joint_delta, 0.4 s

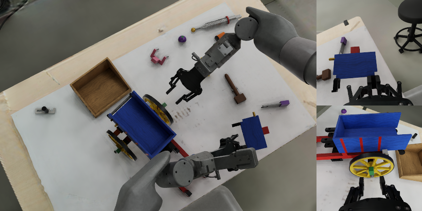R joints 64 34 -107 -36 64 -50 72, 457 -154 96, -10 87 -48, 93 25 26, 32. L joints -36 12 84 -86 -11 12 -29, 232 -231 70, -12 -84 -53, -94 27 -22, 8. Camera 189 64 1038, 27 -16 -95, -51 -86 0

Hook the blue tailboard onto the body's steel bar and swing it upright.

R500500500500500500500502 L512598510423601383597492
